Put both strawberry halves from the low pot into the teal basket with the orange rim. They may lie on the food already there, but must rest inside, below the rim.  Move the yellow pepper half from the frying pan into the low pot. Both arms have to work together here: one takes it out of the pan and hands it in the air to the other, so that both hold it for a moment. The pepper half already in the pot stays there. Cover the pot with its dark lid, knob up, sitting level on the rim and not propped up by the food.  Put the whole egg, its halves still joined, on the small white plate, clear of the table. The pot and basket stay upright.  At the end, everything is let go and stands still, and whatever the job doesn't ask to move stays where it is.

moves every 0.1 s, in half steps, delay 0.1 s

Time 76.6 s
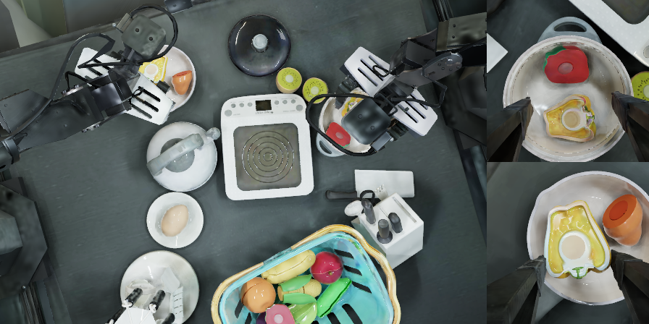C588 R462691293518590540584507446047 L548686273472591470426499567060

L491540486503478516494
L491540485503480516500
L494534483501484513500
L495528485501490506500
L496522486
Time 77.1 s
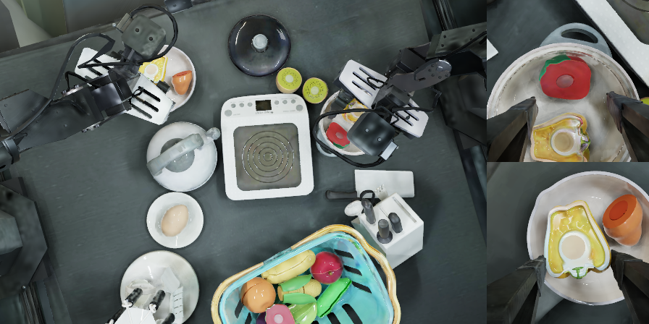C588 R462691293518590540584507446047 L546693271465588468418488556053

L497520488
L499516489
L498514490
L499516489
L499516489
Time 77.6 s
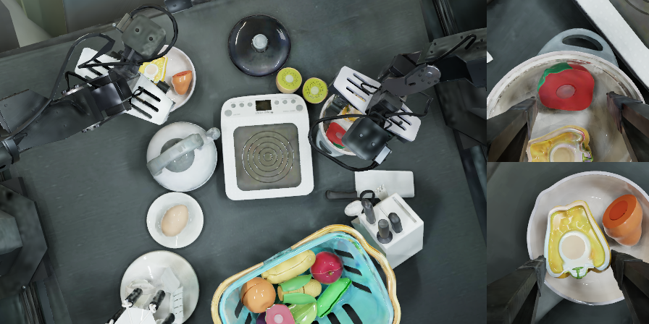C588 R462691293518590540584507446047 L544697270465588467418488555053

L499514489
L501508493
L504504494
L504502494
L502500495
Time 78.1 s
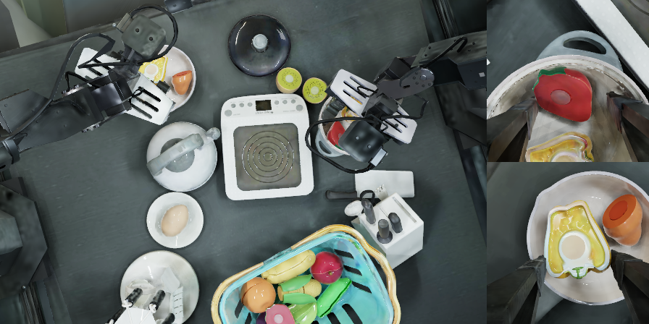C588 R462691293518590540584507446047 L544698269465588467418488556053

L504502494
L501500497
L502502499
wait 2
L503506496498498496493
L501510493498496492493
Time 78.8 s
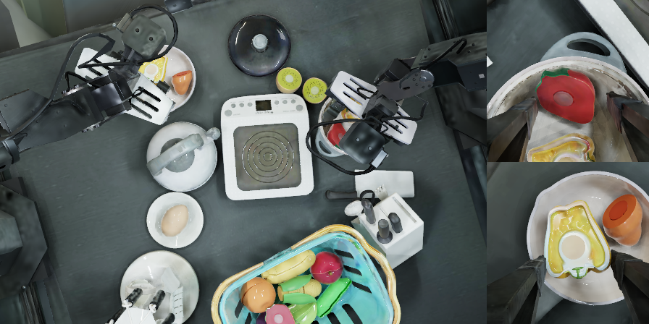C588 R462691293518590540584507446047 L544699269466588467417488554052

L501512493498496490500
L496510491497494493500
L493506494
L493502499
L494498501
